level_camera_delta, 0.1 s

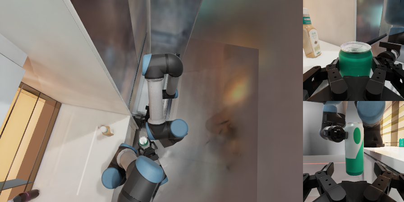R -33 1309 173, -22 -14 -97, -98 2 22, 85. L -55 1234 72, -44 16 88, 89 -1 45, 61. Camera 2083, 0 96 29, 100 0 0

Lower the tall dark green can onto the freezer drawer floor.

R492490488497497504501 L500500500500500500460
